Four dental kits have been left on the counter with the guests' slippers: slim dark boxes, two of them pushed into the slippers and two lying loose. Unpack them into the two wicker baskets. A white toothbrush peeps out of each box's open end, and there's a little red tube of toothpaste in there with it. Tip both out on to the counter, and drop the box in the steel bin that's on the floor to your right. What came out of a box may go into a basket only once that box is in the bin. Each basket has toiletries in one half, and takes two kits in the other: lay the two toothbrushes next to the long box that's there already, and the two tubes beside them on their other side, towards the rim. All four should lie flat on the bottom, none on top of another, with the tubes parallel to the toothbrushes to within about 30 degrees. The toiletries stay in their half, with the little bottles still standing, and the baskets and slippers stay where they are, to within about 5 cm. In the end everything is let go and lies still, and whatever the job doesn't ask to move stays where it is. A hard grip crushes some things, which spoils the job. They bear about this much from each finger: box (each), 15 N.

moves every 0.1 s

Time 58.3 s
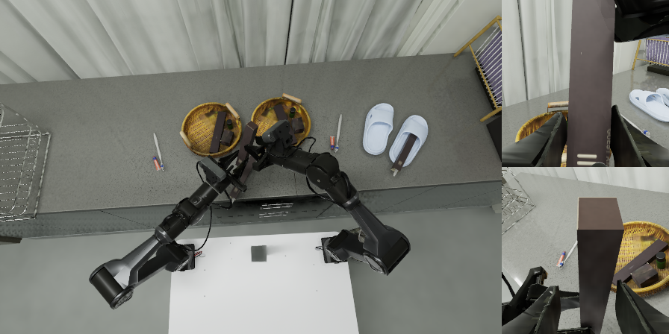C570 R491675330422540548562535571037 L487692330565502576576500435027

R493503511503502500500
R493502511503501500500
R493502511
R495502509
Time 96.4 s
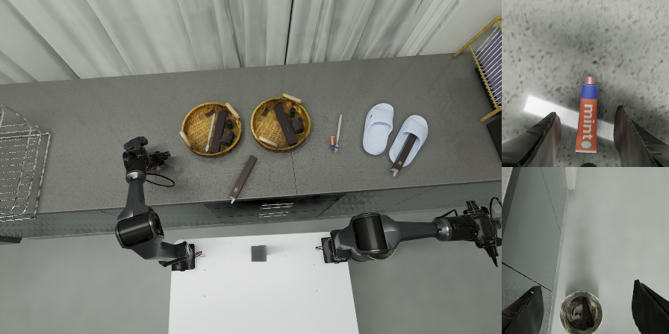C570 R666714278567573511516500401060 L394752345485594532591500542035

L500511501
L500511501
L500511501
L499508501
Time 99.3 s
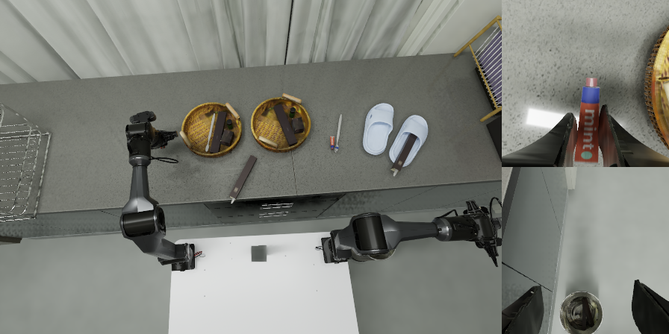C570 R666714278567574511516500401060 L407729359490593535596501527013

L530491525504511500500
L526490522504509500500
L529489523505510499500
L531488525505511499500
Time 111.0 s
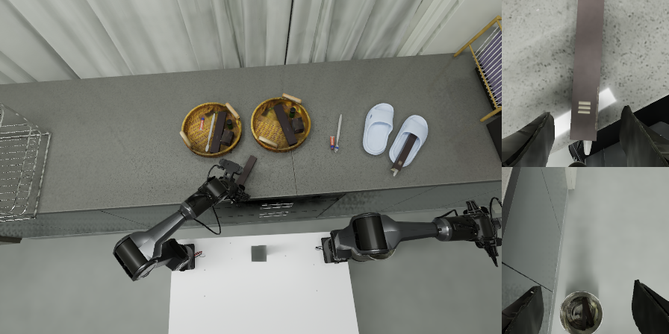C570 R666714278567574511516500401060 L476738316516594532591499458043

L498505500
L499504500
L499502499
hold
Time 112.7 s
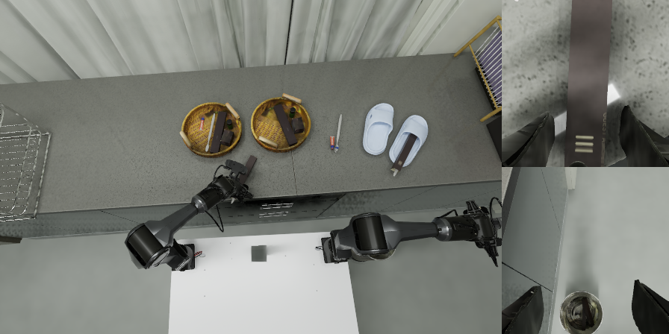C570 R666714278567574511516500401060 L478752320514595529590500457043

L502506506
L502504505
L501501505
L501499504
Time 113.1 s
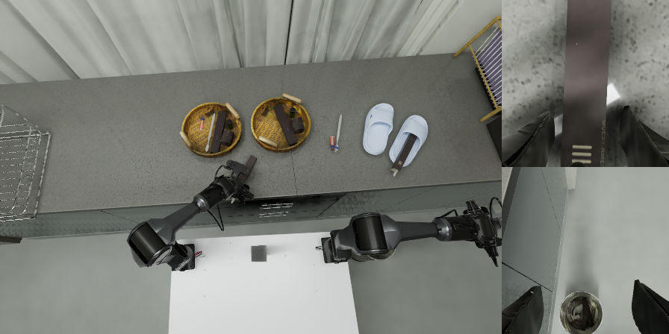C570 R666714278567574511516500401060 L478754321514595529590500457043

L500498504
L500498503
L500498503
L500498503
L500498502
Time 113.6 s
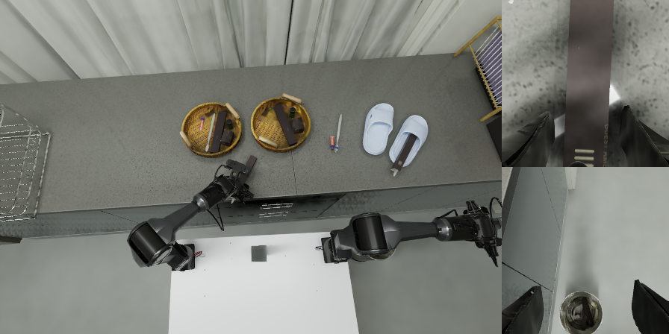C570 R666714278567574511516500401060 L478754321514594530590500457043

hold
hold
hold
L501499500501500500495
L501499500501500500495
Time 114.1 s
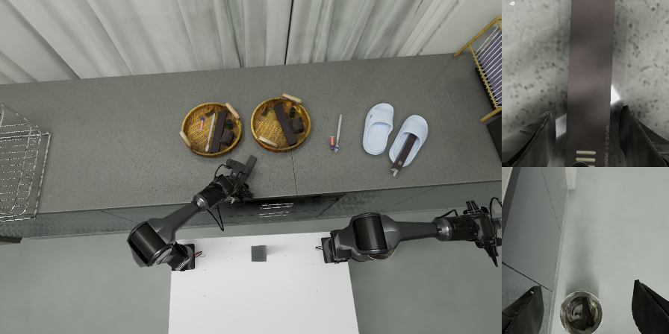C570 R666714278567574511516500401060 L478754322514594530590500457040

L500499500500500500495
L500499500500500500495
L500499500500500500495
L500499499500500500495
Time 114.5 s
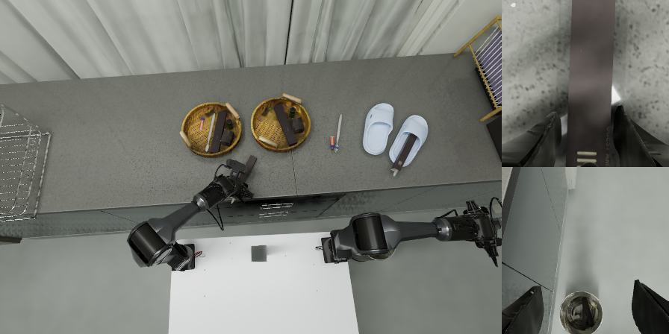C570 R666714278567574511516500401060 L478754322514594530590500456033

L500499500500500500495
L500499500500500500495
L500499500500500500495
L500500500500500500495
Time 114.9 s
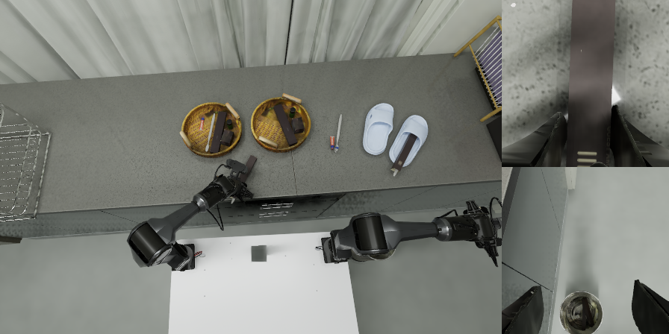C570 R666714278567574511516500401060 L478754322514594530590500456027

L500500500500500500495
L500500500500500500495
L500500500500500500495
L496483501500499500508
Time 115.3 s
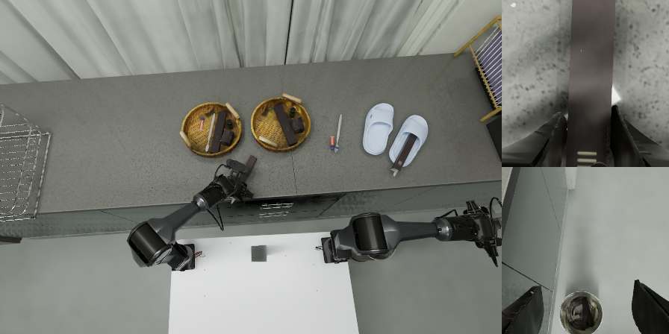C570 R666714278567574511516500401060 L478754322514594530590500456027

L493466502
L487448505501497500500
L483439508500496499500
L474443511500493499500
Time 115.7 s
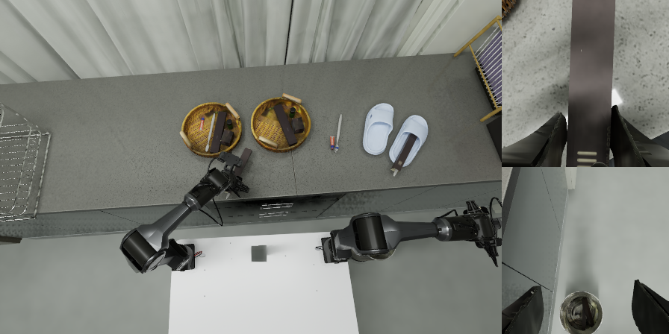C570 R666714278567574511516500401060 L473738324513594532592501460027

L466451514500491500500
L462469516500491500500
L461482518500491500500
L474492513500494499500
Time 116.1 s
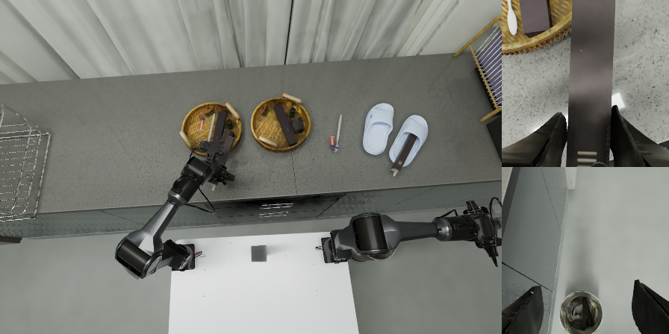C570 R666714278567574511516500401060 L460728329508594534596502471027

L475496514500494499500
L473497516501493499500
L479498513501494499500
L476498515501494498500
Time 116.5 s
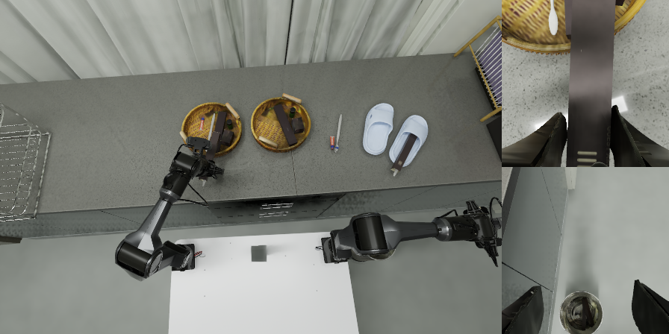C570 R666714278567574511516500401060 L451728333505594535598503479027

L473498518501493498500
L478498516502494498500
L476498518502494498500
L474499521502493498500
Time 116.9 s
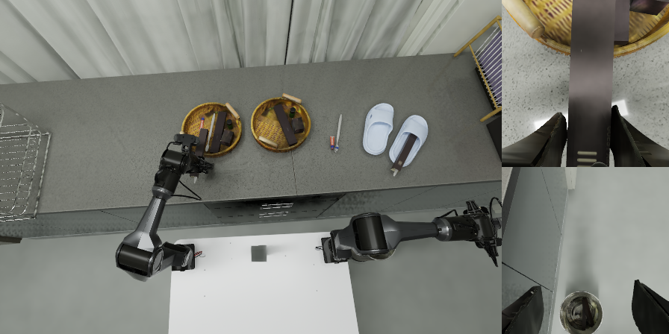C570 R666714278567574511516500401060 L441727336503593536599502487027

L480499518502494498500
L477500520502494499500
L473500523502493499500
L479500520502494498500
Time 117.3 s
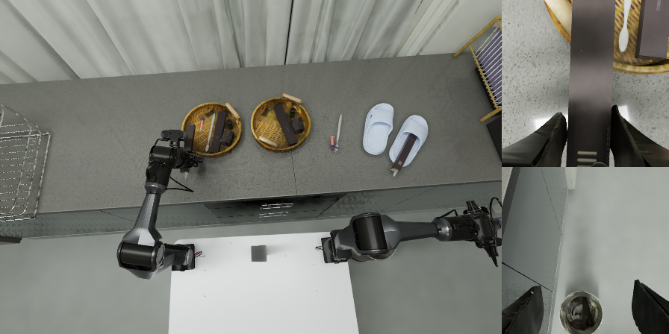C570 R666714278567574511516500401060 L431727340499593536600503495027

L476500521502493498500
L473499523502493498500
L480499520502495498500
L476499521503494498500
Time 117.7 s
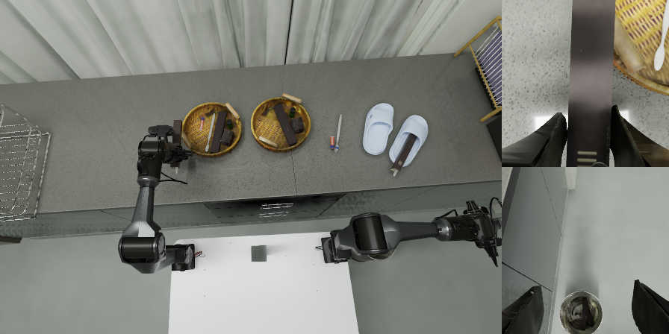C570 R666714278567574511516500401060 L422727345496593536600503503027

L472499523503492498500
L479499521503494498500
L475498522503493499500
L472498523504493499500
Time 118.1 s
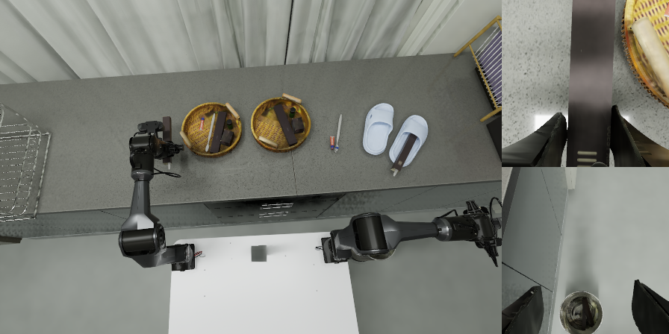C570 R666714278567574511516500401060 L412727349493593537599503512027

L478497520504494498500
L474497521504493498500
L471496523504492498500
L477496520504494498500
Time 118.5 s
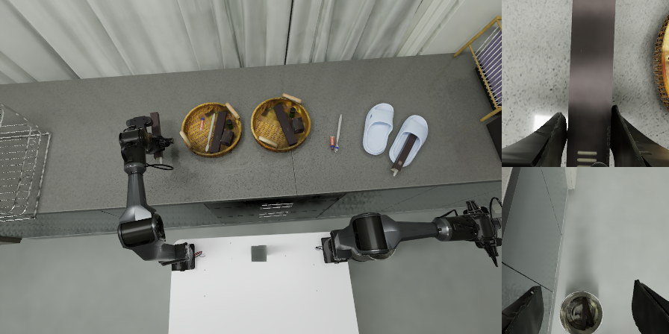C570 R666714278567574511516500401060 L403728354490592537598502521027

L475501520503494499500
L472504522503493499500
L479503519504495499500
L479510518504495499500
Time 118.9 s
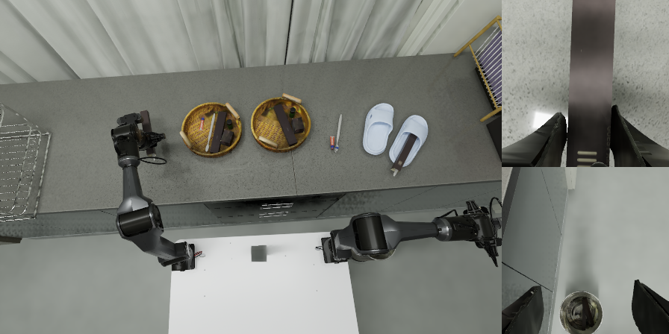C570 R666714278567574511516500401060 L394731358488593536596502527027

L479517518505495499500
L484514516505496499500
L488521515505496499500
L490528513504497499500
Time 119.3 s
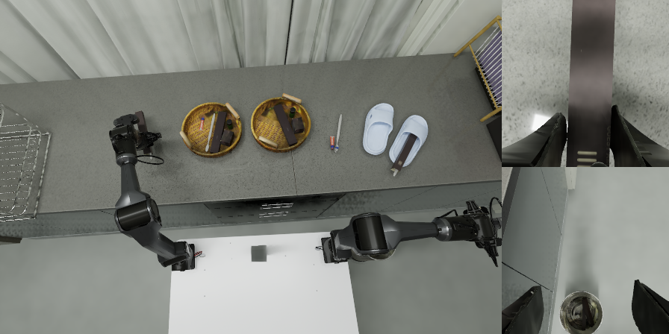C570 R666714278567574511516500401060 L388738361486592537595502531027

L493523511504497499500
L494518509509498500500
L495512508514497502500
L496502508521498504500
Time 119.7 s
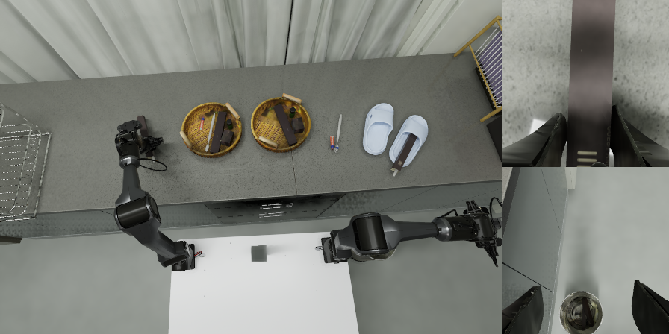C570 R666714278567574511516500401060 L386748361484590541594502533027

L498490508525499506500
L499481508528499507500
L499478508528499507500
L499480510523499506500
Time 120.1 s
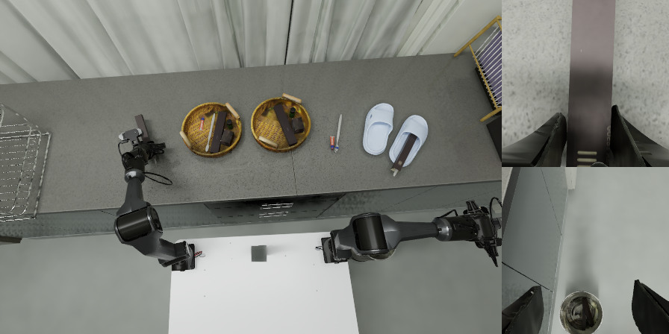C570 R666714278567574511516500401060 L386748361478578559594501533027

L498481512519499505500
L497482513514499503500
L496482513511499502500
L494480522509499501500
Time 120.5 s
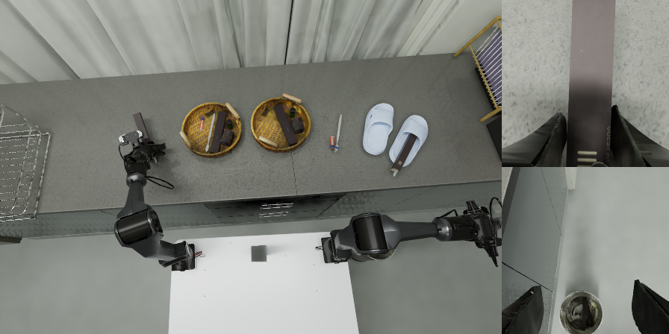C570 R666714278567574511516500401060 L386747363476572565594501534027

L493478531508499501500
L494476543507499500500
L497477548505499500500
L501481538504500500500
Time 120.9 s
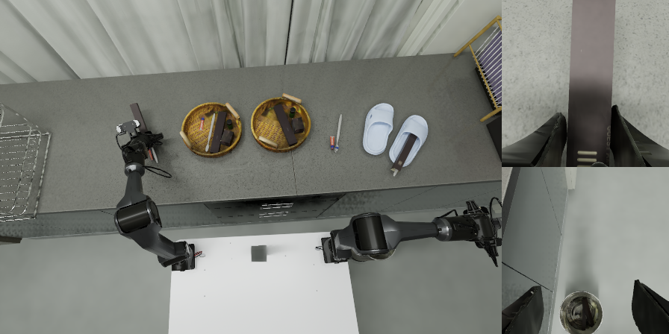C570 R666714278567574511516500401060 L383744373475572565594501535027

L505482539504500500500
L507482543504500500500
L506482537505500500500
L505481538506500501500
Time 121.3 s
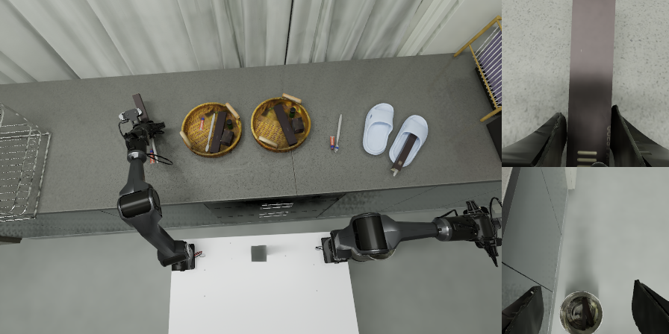C570 R666714278567574511516500401060 L384744383476574563594501535027

L503479542506500501500
L502478536507501501500
L499476538507501501500
L496474541508501501500
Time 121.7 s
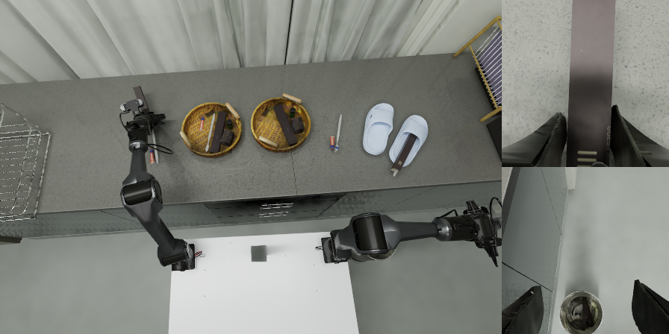C570 R666714278567574511516500401060 L382745394475574563593501536027

L497473535508501501500
L497462535509501502500
L496450539511501502500
L496435539512501502500
